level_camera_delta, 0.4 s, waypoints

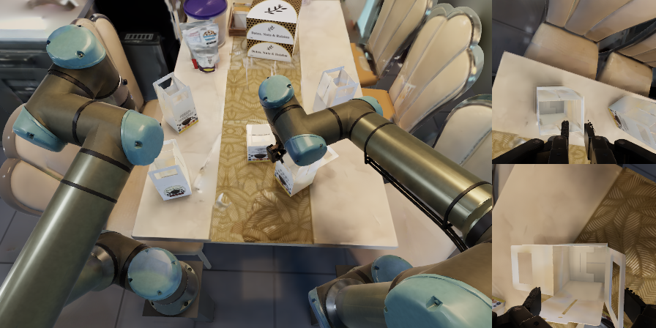R 133 734 506, 25 96 15, -81 29 -51, 88. L -297 581 478, -7 96 26, -23 -27 93, 19. Camera 942, -1 85 53, 100 2 0

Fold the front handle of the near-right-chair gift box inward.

R523498515495500509499 L500500500500500500501
